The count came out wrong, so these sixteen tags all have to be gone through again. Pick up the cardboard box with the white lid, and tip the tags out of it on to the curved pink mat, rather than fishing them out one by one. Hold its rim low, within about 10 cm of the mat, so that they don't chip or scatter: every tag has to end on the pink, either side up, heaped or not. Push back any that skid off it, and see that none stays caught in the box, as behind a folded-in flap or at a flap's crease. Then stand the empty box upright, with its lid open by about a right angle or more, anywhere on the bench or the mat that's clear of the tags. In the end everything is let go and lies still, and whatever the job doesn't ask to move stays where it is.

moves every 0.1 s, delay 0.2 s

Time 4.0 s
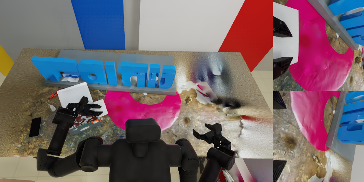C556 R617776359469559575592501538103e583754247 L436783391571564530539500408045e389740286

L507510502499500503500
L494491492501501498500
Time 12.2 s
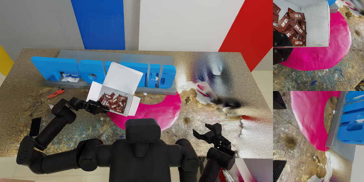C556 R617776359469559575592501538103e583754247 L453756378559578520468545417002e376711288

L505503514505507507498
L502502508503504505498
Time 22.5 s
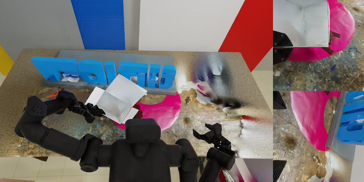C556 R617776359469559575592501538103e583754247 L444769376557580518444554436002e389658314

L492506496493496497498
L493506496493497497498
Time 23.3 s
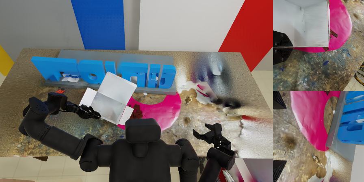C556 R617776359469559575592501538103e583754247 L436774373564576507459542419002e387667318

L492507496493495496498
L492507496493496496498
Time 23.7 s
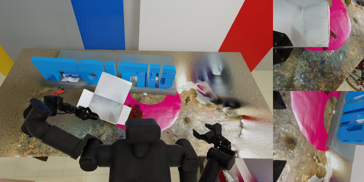C556 R617776359469559575592501538103e583754247 L432776371568573503467535412002e385672320

L491509494493495495498
L491509495493496496498
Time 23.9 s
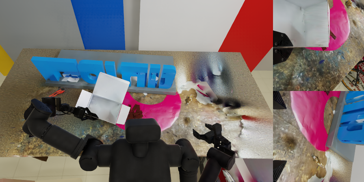C556 R617776359469559575592501538103e583754247 L430777370571571502471531409002e385675321

L491507495492495495498
L489509495491494495498
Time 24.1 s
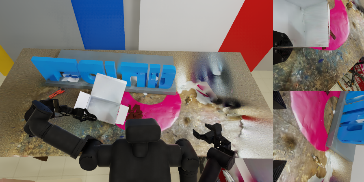C556 R617776359469559575592501538103e583754247 L428779369573568500475527407002e384679322

L491509494492495496498
L492509495493496495498e496520497
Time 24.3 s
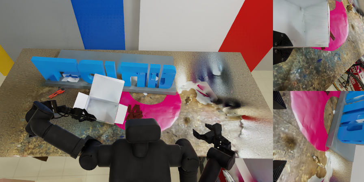C556 R617776359469559575592501538103e583754247 L426780369575566499479523405002e384682323

L492508495493496495498e495521496
L491509495493495495498
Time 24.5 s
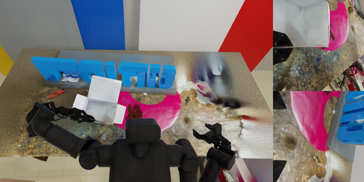C556 R617776359469559575592501538103e583754247 L424782368577564498483518403002e383686323

L492507495494495496498
L494505497496497497498
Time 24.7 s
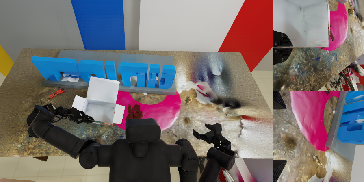C556 R617776359469559575592501538103e583754247 L423783367579561497486514402002e383689323

L495504497496498497498
L495504499497497497498
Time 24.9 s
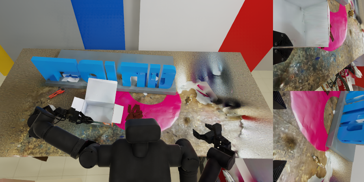C556 R617776359469559575592501538103e583754247 L421785366581559497489510401002e382692322

L495506497497497498498
L495505497497498498498
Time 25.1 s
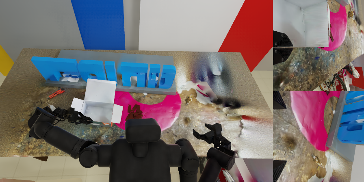C556 R617776359469559575592501538103e583754247 L420785366582557497491508401002e382694322

L496504498497498498498
L497504498497498498498
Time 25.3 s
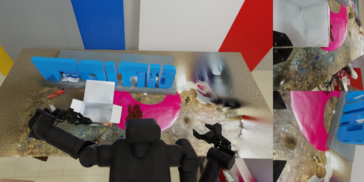C556 R617776359469559575592501538103e583754247 L419787365583556497493505400002e382696322

L497503499498498498498
L497502500499498498498
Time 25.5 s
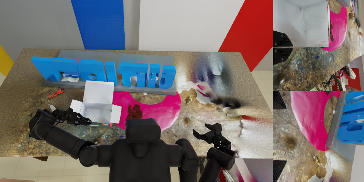C556 R617776359469559575592501538103e583754247 L418787365584555496494503400002e382698322

L498502499
L498503499
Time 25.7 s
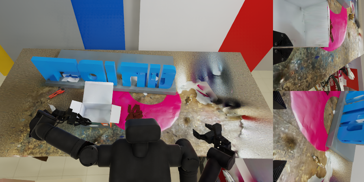C556 R617776359469559575592501538103e583754247 L417788365584554497495502400002e382699322

L498502500
L499502500
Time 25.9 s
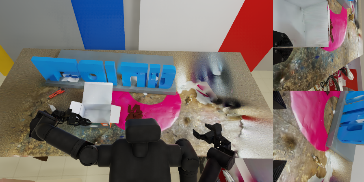C556 R617776359469559575592501538103e583754247 L417789364585553497496501400002e382700321

L499501500
L499501501
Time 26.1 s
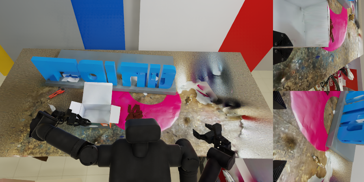C556 R617776359469559575592501538103e583754247 L417789364585553497496501400002e382701321

L499501501
L499501501e498504495
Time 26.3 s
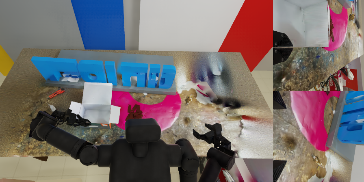C556 R617776359469559575592501538103e583754247 L416790364585553497496501400002e382701321

L499501501500500500498e498504495
L499501501
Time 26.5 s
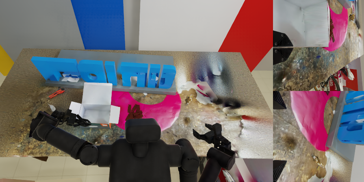C556 R617776359469559575592501538103e583754247 L416790364585553497496501400002e382702321

L499501500
L499501500
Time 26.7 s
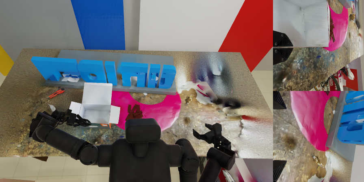C556 R617776359469559575592501538103e583754247 L416790364584553497496501400002e382702320

L499501500500499499498
L498502500
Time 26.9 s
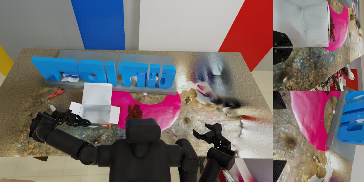C556 R617776359469559575592501538103e583754247 L416791364584553497496501400002e382703320

L499502500
L499502499
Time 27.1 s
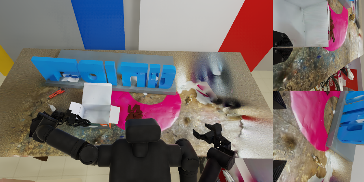C556 R617776359469559575592501538103e583754247 L416791364585553497496501400002e382703320

L498502500
L499502500
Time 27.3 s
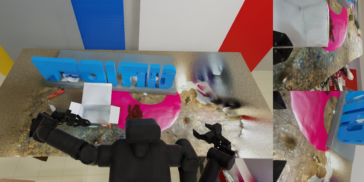C556 R617776359469559575592501538103e583754247 L416791364585552497496501400002e382704320

L499502500
L498502500
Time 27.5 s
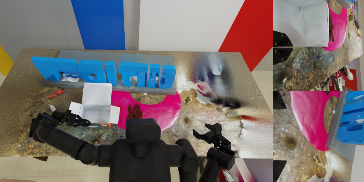C556 R617776359469559575592501538103e583754247 L416791364585552497496501400002e382704320

L498502500
L498502499
L498502499
L498502500499500501540
L499502500499500501540
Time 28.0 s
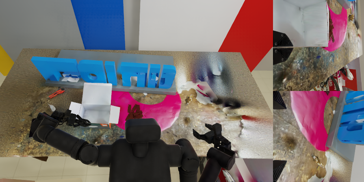C556 R617776359469559575592501538103e583754247 L416791364585552497496501400002e382704320

L500501499500500500536
L500500500500500500518
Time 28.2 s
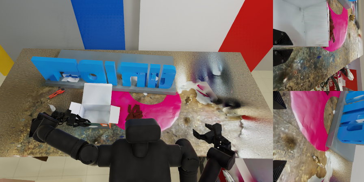C556 R617776359469559575592501538103e583754247 L415791364585553497496501400017e382704320

L500499500500500500507
hold
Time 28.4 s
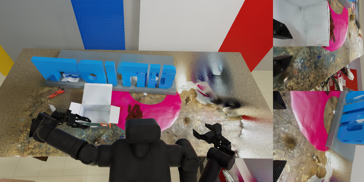C556 R617776359469559575592501538103e583754247 L415792364585553497496501400040e382704320

hold
hold
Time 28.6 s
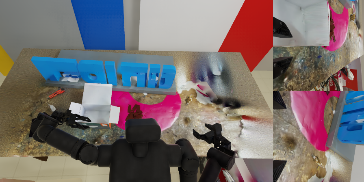C556 R617776359469559575592501538103e583754247 L415791364585553497496501400043e382704320

hold
L496485500
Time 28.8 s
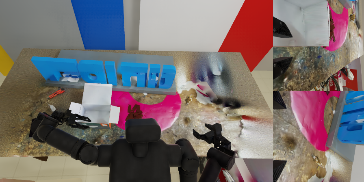C556 R617776359469559575592501538103e583754247 L415791364585553497496501400044e382704320

L493470499
L486460502
L482457504
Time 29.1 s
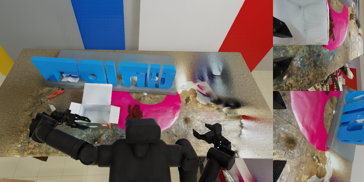C556 R617776359469559575592501538103e583754247 L414789362585553495495499400044e381701318

L474459503503499499500
L469460502503499499500
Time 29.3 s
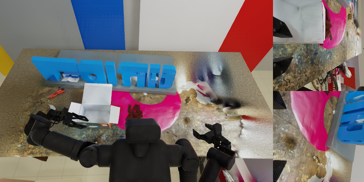C556 R617776359469559575592501538103e583754247 L411781361585553495495498400044e379696314

L464464500e495493481
L463464499e496495484
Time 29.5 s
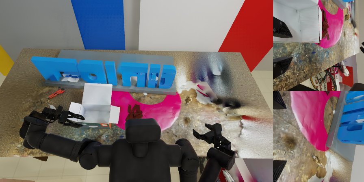C556 R617776359469559575592501538103e583754247 L406773361585552495495499400044e377694310

L463464500
L463464499
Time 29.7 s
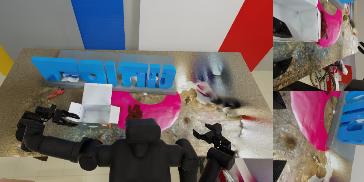C556 R617776359469559575592501538103e583754247 L399767359585552495495499400044e377692306

L477479500
L492493502
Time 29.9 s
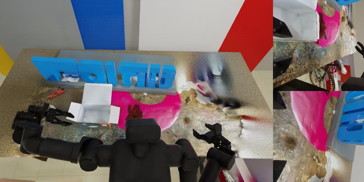C556 R617776359469559575592501538103e583754247 L391759358585552496495500400044e376692304

hold
hold
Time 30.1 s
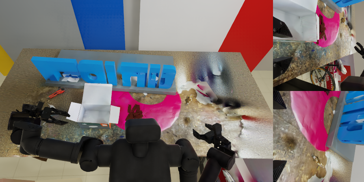C556 R617776359469559575592501538103e583754247 L387756358585553497496501400044e376692304

hold
hold
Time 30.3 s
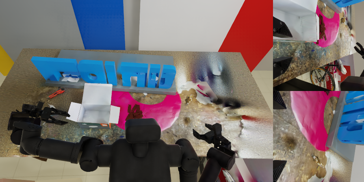C556 R617776359469559575592501538103e583754247 L387756358585553497496501400044e376692304

hold
hold
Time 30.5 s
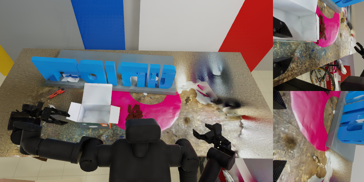C556 R617776359469559575592501538103e583754247 L387756358585553497496501400044e376692304

hold
hold
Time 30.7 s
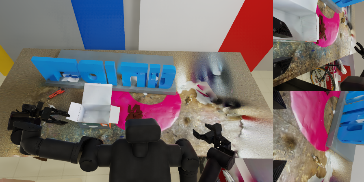C556 R617776359469559575592501538103e583754247 L387756358585553497496501400044e376692304

hold
hold
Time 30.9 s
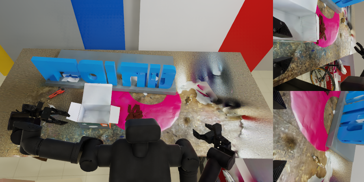C556 R617776359469559575592501538103e583754247 L387756358585553497496501400044e376692304

hold
hold
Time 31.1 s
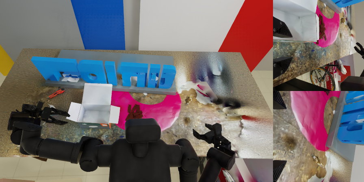C556 R617776359469559575592501538103e583754247 L387756358585553497496501400044e376692304

hold
hold
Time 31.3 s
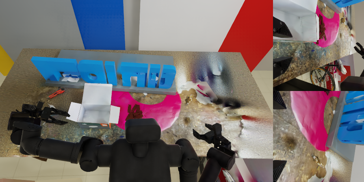C556 R617776359469559575592501538103e583754247 L387756358585553497496501400044e376692304

done
